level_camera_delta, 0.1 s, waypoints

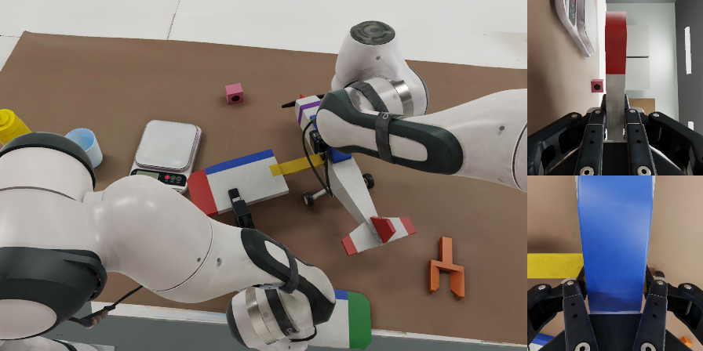R 179 753 492, 0 100 0, 94 0 33, 57. L -51 767 381, -33 0 94, 1 -100 1, 17. Camera 856, 2 87 49, 100 -2 0

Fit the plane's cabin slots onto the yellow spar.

R500500500500500500459 L525501508500499500483
